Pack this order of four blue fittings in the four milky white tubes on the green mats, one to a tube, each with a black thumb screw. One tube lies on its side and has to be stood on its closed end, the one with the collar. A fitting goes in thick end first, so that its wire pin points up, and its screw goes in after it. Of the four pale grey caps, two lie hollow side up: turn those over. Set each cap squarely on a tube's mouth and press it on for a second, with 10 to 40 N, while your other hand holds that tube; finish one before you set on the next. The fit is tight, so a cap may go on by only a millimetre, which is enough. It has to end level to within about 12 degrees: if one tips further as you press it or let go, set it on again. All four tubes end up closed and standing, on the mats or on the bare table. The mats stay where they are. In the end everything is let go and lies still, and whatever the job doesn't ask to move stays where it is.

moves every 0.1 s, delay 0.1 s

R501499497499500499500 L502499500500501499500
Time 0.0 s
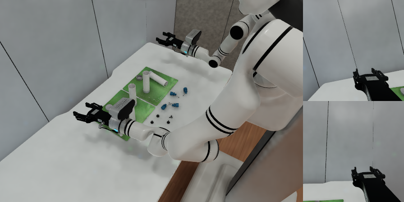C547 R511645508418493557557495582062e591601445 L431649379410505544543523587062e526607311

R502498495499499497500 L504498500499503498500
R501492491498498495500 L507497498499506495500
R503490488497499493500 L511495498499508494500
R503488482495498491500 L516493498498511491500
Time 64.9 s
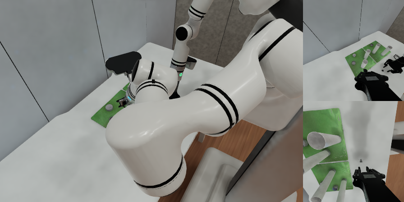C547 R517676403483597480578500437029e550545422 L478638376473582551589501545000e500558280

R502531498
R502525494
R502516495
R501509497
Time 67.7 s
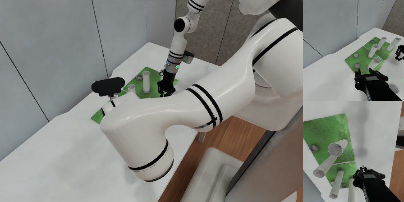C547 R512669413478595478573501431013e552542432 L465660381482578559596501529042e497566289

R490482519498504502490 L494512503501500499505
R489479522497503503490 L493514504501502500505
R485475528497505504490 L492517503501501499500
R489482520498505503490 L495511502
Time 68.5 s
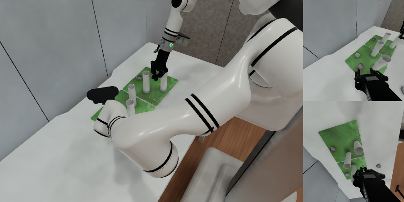C547 R502654429469591474566501424013e558534445 L459670384485577562597501523047e500579294

R490493518498504502490 L498507503
R489496516498503502490 L499505504
R488497517499503502490 L499504504501501500500
R491498513499502501490 L499503503
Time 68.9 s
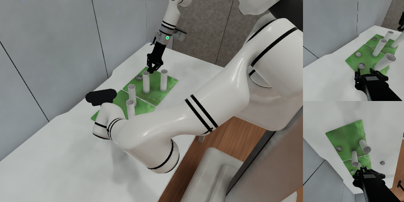C547 R497651436464589473562501422013e560535449 L458673384485577562597500523047e501582297

R494499511499502501490 L500503502
R496500508 L501503502
R498500505 L501502502
R497501504499501500490 L500502503500501499500
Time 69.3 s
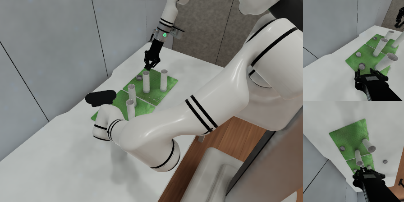C547 R494650440462589473561501420013e560537450 L457674385485576563597500523047e501584298

R496504503 L500503503
R495505503 L500503504
R495505502499501500490 L501503503
R498504502 L501502503
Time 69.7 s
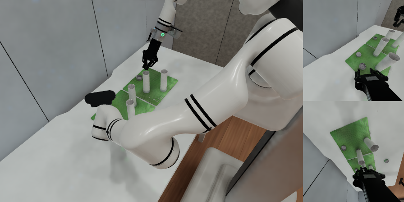C547 R492650441462588472560501420013e560540450 L457675385486577563598500522047e501585300

R500502501 L501501502
L501500502
L501500502
L502500502
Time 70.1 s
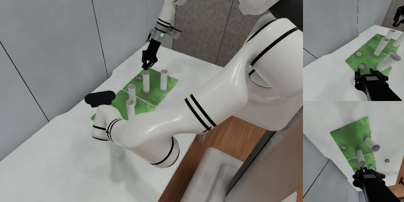C547 R491651441462588472560501420013e559541450 L457675385486577563598500522047e502585300

hold
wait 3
R501503500 L500504505500501500500
R501505500 L499508509
R501508499 L497513515
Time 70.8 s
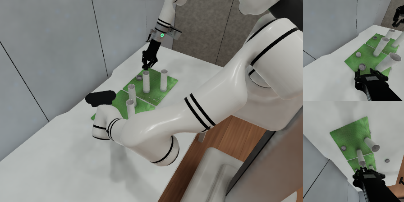C547 R492651441462588472559500419013e559541450 L457677387487577563598500521047e502586303

R500509499 L496517518
R500508498 L497516517
R500506499 L496514512
R499503499500500500514 L496509507
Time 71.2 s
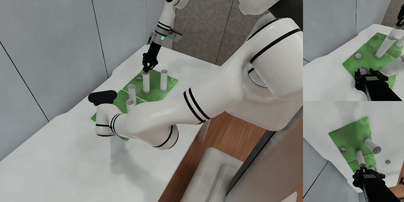C547 R492655441462588472559500419013e559544450 L456683394487576563598500520047e502590313

R499501499500500500509 L498506504
R500500499500500500507 L498502501500500501493
L499501500500500500493
L498500499500500500486
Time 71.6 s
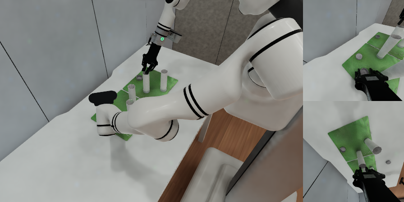C547 R492655441462588472559500419022e559544450 L456685395487576563598500520043e503591318

L498500499500500500486
L499500500500500500486
L500500500500499500486
L500500500500500500493
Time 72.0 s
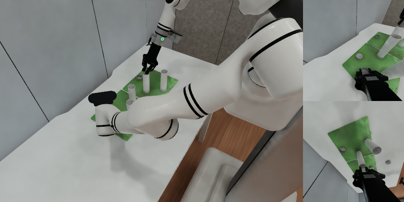C547 R492655441462588472559500419022e559544450 L456685395487576563598499521033e503591318

L499501498500501501493
R502494501501499502500 L498500499500499500493
R504488502
R507481504501497507500 L501492500501501500490
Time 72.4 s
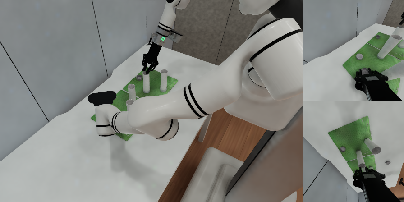C547 R493654440461588472560501420022e560542452 L456685396487576563598500521033e503591317

R507477503501495512500 L500484498
R511481507501497512507 L501473500505500499490
R510485508502497512507 L504466502509501498490
R510490506501497510505 L503470501509500497490
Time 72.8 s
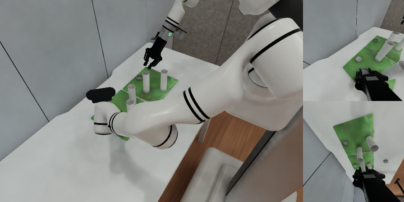C547 R494645439450581470566513426026e569536461 L456677396488573567598497520033e502589311

R511492507501497509506 L503468503511500496490
R510490505501496511505 L505464504514500495490
R510492504501497510500 L502467502513499496490
R512495506501497509506 L503468502513499496490
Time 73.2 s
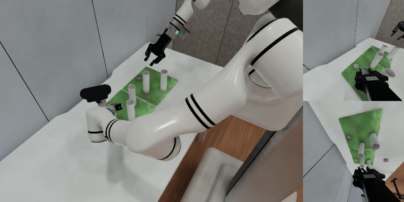C547 R496639438439572466568526432032e582539472 L458664397492562578598489519033e503589304

R511492503501496510505 L505464503514500495490e503498488
R511494503501496509500 L504466503512500496490e501497489
R512495502501496509505 L505468503512499496490
R511492499501495511505 L508466505514500495490
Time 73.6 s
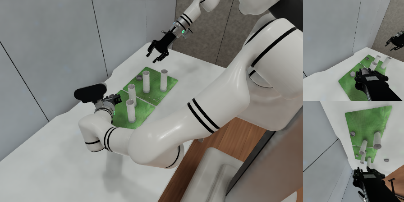C547 R498634438431562463568539438037e594546478 L459650398495547588597481516033e505589300

R512494499500496509500 L507468504513500496490
R512495500500496509506 L510470507513500496490
R510491498501495511505 L515469509514500495490
R510494498500496509500 L515472510512500495490
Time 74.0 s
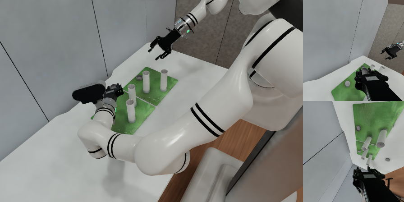C547 R501629438424551459565552445044e605554480 L463638400497530595595472512033e508591298

R510494497500495510500 L518477511512500496490
R509491496501494512500 L524479515514500496490
R510494497500495509500 L524483514513500496490
R509493496500495509500 L523485515513500495490
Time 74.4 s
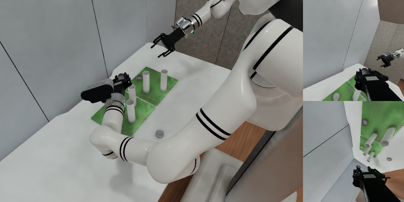C547 R504624436421539453560563451045e613561480 L471629405499513599594466506033e514596299

R507489496501495512500 L526487517514499495490
R507492496500495510500 L526491516513500495490
R507493496500495510500 L525490515513500495490e513511514
R506489495501494512500 L525487516513499495490e513510516
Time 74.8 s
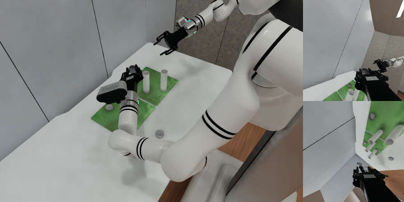C547 R506619435419527447553573457045e617566478 L481624412499494600592460499033e521603304

R507491494500495510500 L527489516512501495490
R503493494500496508500 L521488512510501496490
R501494494500496506500 L514486510509500496490
R500495495500497505500 L511486508508500497490
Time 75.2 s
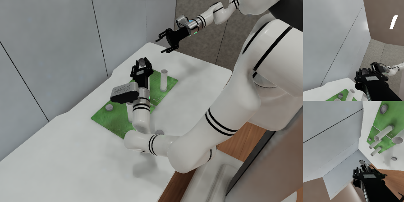C547 R508615433420517442545581462045e618571477 L491619418498479598589456492033e526606310

R499496495500498505500 L509490506506500498490
R500497495500498504500 L507491505505499498490
R501498497 L506493504504500499490
R499499498500499501500 L504493502504500499490e496499502
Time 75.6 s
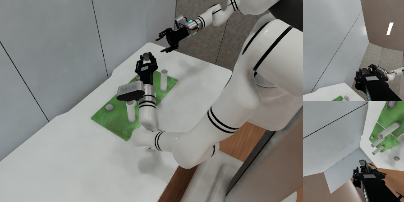C547 R508613431421512440541583463045e617573476 L495615420498471596588454488033e528608314

R498499497 L502493502504500499490e495498501
R498499496500499502500 L506495503503501499490
R498499496 L505494504502500499490
R498500496 L504494503502500499490
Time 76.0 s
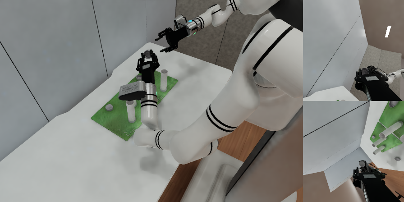C547 R507613430422511439540584464045e616574476 L496613421497467594588454486033e527607315

R499500498 L502497501
hold
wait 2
R495501495
R491503491
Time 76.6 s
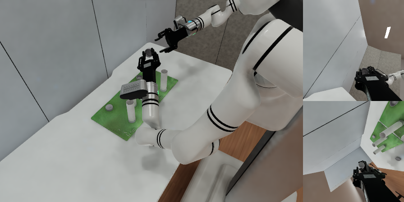C547 R506613430422511439540584464045e615574476 L497612421497466594587453486033e528608315

R485505486499500501500
R481506483
R482505483
R484503485
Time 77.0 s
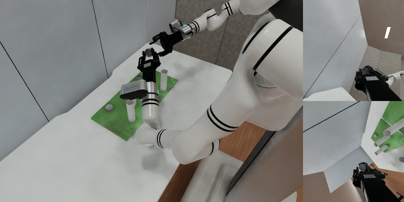C547 R500614425421510439539585463045e611578474 L497612421497466594587453486033e528608315

R490503491 Le494498498
R494502494 Le493497498
R497502498500500499493
R499502499500500499493
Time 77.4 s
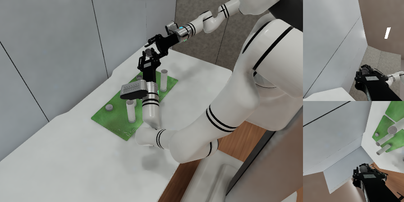C547 R497615422422509439539584463044e607579473 L497612421497465594587453486033e527607314

R500501499500500500486
R501501500500500500486
R501501500499500500486
R501501500499500500486
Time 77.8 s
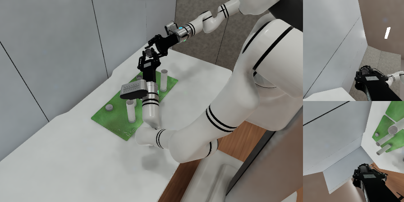C547 R496615421422510439539585463034e607579473 L497612421497465594587453486033e527607314

R501501500499500499493
R500500500500500500493
R500500500500500500493 L500500500500500500516
L500500500500500500516
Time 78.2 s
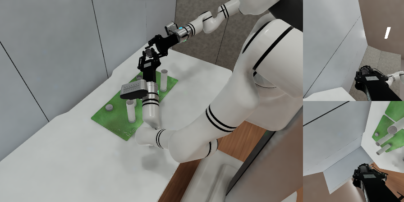C547 R496615421422509439539584463034e607579473 L497612421497466594587453486035e527607314

L500500500500500500513
hold
L500502496
L500504493
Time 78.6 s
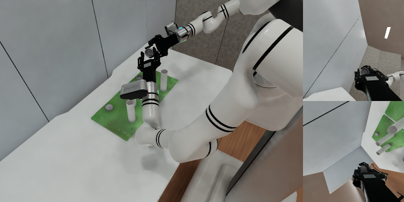C547 R496615421422509439539584463034e607579473 L497612421497465594587453486049e527607314

R503502503502499500490 L500507490
R505503505504499500490 L500509489498499500500
R506505509510498501490 L500512489496498501500e499498486
R506507510514497502490 L501515488495498502500e499498485
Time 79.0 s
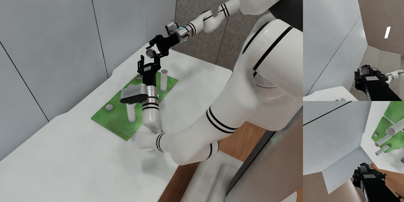C547 R498616422422512438539586467034e607578474 L497614418496467594588454487049e527607312

R504509510517496503490 L502518492494499502500
R503510508519495503490 L502519495493498502500
R501509508520495503490 L502520499491497503500
R501509508520495503490 L502521501491496503500
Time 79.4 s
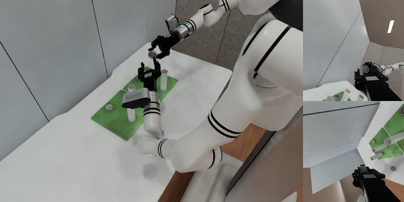C547 R500620426425524438537592490034e607573476 L497621415495475597590456494049e528606307

R501509508519495503490 L502520503491496504500
R501509508519495503490 L502520504490497504500e503498488
R500509508520496503490 L502519505490497504500e501497489
R500509508520496503490 L501520506490497503500
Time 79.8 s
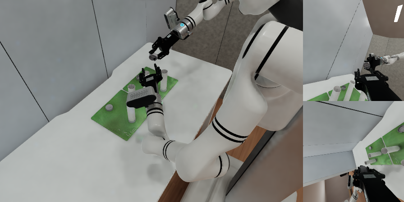C547 R500625428428537441533593518034e606567478 L497629417491488599592462504049e530606302

R500509508520495504490 L502520506491497503500
R500509508519495504490 L501519506491496504500
R500509508519495503490 L502519506490496503500
R499508508520495503490 L503518507491497503500
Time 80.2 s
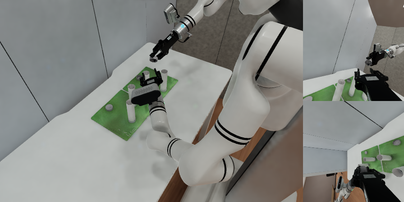C547 R501630431430549448527585544034e605561479 L498637419486501599594468514049e532606300

R498507508520495504490 L502519507491497504500
R498507507519495504490 L502519507490496504500
R499508507519495503490 L502518507490496503500
R498506507520495504490 L502518507491496503500
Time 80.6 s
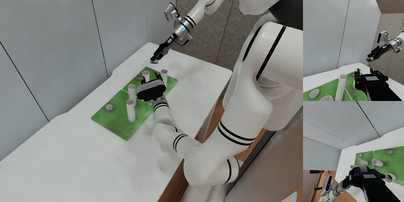C547 R502635435432561460520569570034e600554479 L498646422480516597594476524049e535607300

R496505507520495505490 L501519507491497504500
R496505507519495504490 L502519508491497504500e504503507
R496504506519495504490 L501518508491496504500
R494502505519495505490 L503517509491496502500
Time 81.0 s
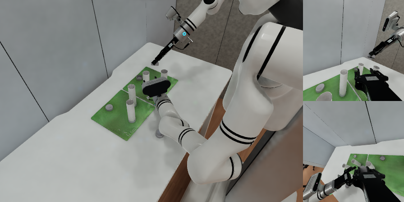C547 R502640438431567472514550585034e594548478 L498653425474526593594485530049e537608302

R494503503519494505490 L501517508491497503500
R494505502519494504490 L500517508491497503500
R494504501517495504490 L499515510493497503500
R494503498515495504490 L497512509494497502500
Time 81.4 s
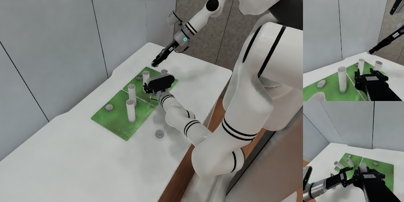C547 R502643441430570486506525597034e584542473 L499660428469536588593494535049e541610307

R496503497511496502490 L497510506495498501500
R495504497509497502490 L497506504497498501500
R495504500508497502490 L498505504
R496506499507497501490 L498505503498499501500
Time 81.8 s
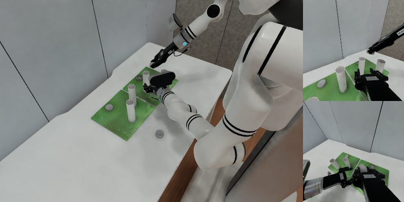C547 R500645442428569494501509600034e576542469 L498663431466540585593497538049e543611312

R496504500506498501490 L498505502
R495504499505499501490 L498503504
R495505499504499501490 L498504504499499500500
R495504499 L498502504
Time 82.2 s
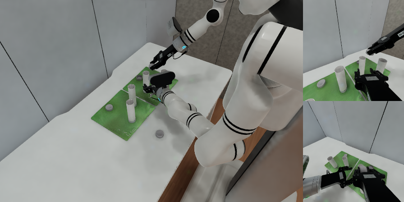C547 R499648442427569498499501600034e573544466 L498665432466542584592499538049e543611314

R498501499 L499501502
hold
hold
hold
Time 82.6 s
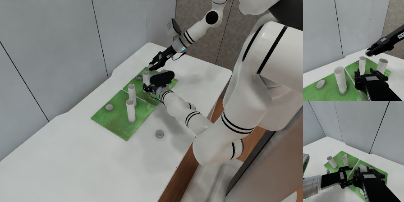C547 R498649442427568499498500600034e571545465 L497665433466542584592499538049e542611315

hold
R498500500 L498503505
R498501500 L495506510
R496503500 L491507517498502500500
R497502499 L494505513
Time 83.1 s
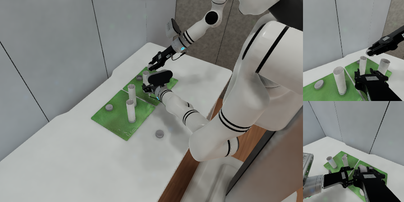C547 R498649442427568499498500600034e571545465 L496667435467544584592497538049e540611317

L498500506500500501500
L500501501502498502500
R498502499 L497506511502499502500
R496504499 L495510518502500503500
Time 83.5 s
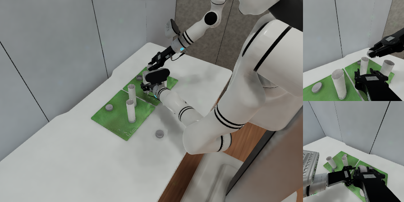C547 R497649442427568499498500600034e571545464 L494668438467545583592496539049e536610321

R495504499 L494509520502500505500
R494504499 L496507515502501506500e469486525
R494505499 L496501514503503506500e474487521
R494505498 L498495512502504506493e484491514
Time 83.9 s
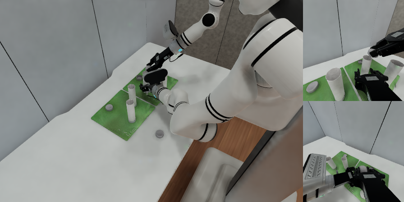C547 R495651442427568499498500600034e570547464 L492672442465545582591495542049e528607328

R495505498 L500497504500503505493
R496505499 L500500500500500500486
R496505499 L499501499500500501486
R498507499 L499500500500500500486
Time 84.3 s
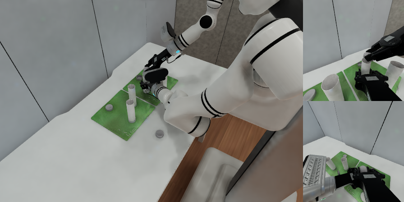C547 R493652442427568499498500600034e569548463 L492671444465542584592499539036e525605331

R499507499 L501500500499501500486
R499506499500500497490 L501500500500500499486e493496502
R498505499500500495490 L499500499501499500493e492495503
R496504499500500494490 L499500500500501501493
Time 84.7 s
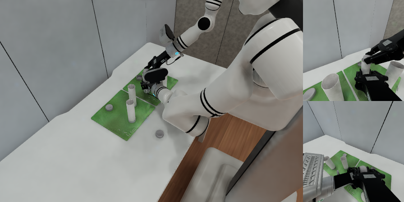C547 R493655442429570499498500600034e567549461 L492671444465542584592498539031e524605331

R497506499500500492490 L500500500499500500493
R499506498500499494490
R502508498500499496490
R505509499499500497490 L502500501e493495504
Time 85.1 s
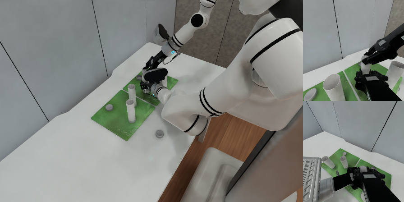C547 R491656442434575499498500600034e564545457 L491671444465542583592499540031e523604331

R508510499499501497490 L503500501e492495504
R510511499499501497490 L503500502
R510511498499500497490 L503500501
R510511498499500497490 L502500501
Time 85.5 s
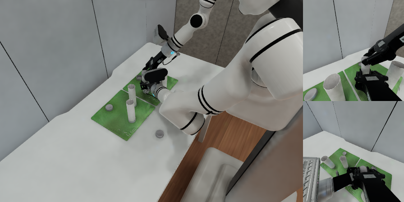C547 R491657442435576499498500600034e563546457 L491671444465542583592499539031e521603332

R511511498499500496490 L502500501
R510510497499500496490
R510509497499500497490
R509509497
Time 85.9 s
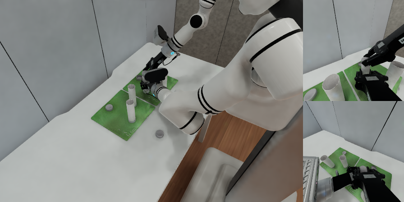C547 R491658442435576499498500600034e563546456 L492671444465542583592499539031e521603332

R509508497
R508508497499500497490
R508508497499500497490
R508508497
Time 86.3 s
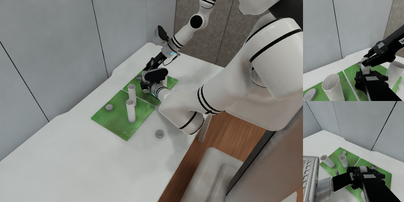C547 R491658442435576499498499600034e563546456 L492671444465543583592499539031e521603332

R509508497
R509508497
R509508497
R509508497
R508508497
R508508497
R509508497
R509508497
R509508497
R509508497
R509508497
R508507497
R509507497
R509508497
R504504498499500499490
R500500500500500500490
R501501500500500500516
